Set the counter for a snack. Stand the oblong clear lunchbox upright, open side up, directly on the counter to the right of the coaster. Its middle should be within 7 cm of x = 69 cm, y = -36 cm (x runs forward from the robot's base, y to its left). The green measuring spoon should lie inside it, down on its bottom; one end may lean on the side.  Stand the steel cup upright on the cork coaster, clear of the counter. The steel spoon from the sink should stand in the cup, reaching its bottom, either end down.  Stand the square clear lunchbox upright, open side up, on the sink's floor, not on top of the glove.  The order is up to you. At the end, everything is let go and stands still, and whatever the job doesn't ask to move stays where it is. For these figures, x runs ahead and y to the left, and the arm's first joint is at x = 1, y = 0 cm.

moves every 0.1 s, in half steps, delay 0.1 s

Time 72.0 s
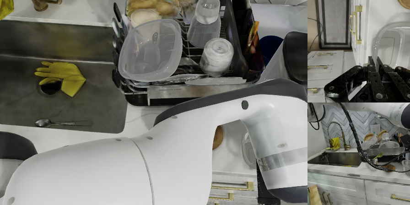C563 R576665287502599512509488599009e461576250

hold
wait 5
R500500500500498500522
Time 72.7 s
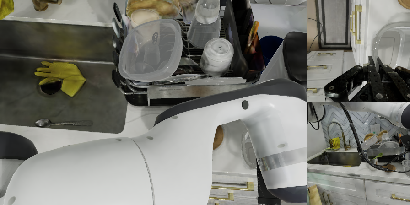C563 R577665287501599512509488599009e461577250

R500498500500500500522
R500498500500500500521
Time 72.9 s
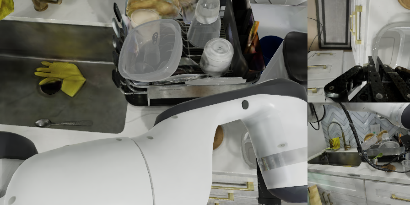C563 R577665287501599512508487599018e461577250

R498500500500500500512
R497470497
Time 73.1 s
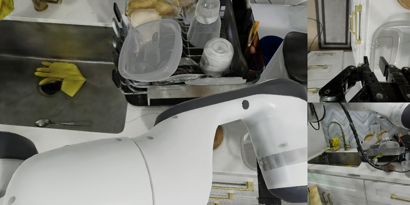C563 R577665287501599512508487599029e461577250

R496438493
R465418508497496497532
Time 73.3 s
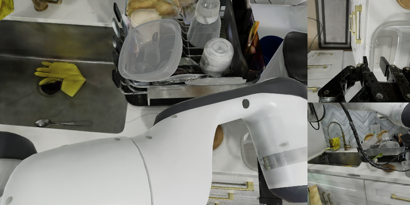C563 R577662287502599513508487599030e460576250

R438426525496494493532
R408444544497492486529
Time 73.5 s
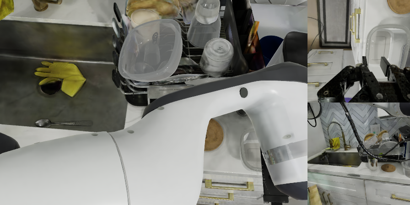C563 R573653288503599512506488599037e456571249

R398450546496492482520
R390462546496492482511
